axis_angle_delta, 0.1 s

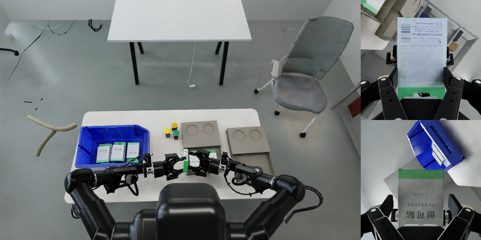R 347 -48 241, 29 94 -17, -56 3 -82, 87. L 318 -32 261, 22 -96 -15, 57 1 82, 69. Camera 1 8 1275, 49 -2 -87, -1 -100 1

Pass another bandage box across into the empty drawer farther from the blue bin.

right position: 0.2 0.7 -0.2; rotation: 0.67 -0.73 -0.14 0.1; gripper: 8.2
left position: 0.0 0.0 0.0; gripper: 6.4
